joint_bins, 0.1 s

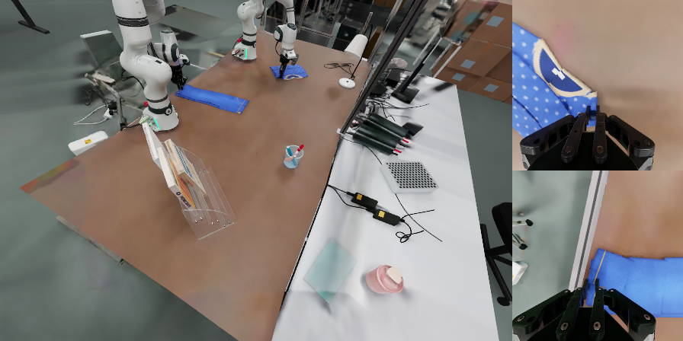R joints 92 6 22 -163 -9 169 19, -158 -203 21, 1 2 -100, 97 24 1, 20. L joints -10 12 -13 -150 8 160 -36, 394 358 37, 0 0 -100, 10 -99 0, 12. Camera 857 -1154 869, -20 55 -81, 89 45 9

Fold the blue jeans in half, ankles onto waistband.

128 128 128 128 128 128 128 0 128 128 128 128 128 128 128 1
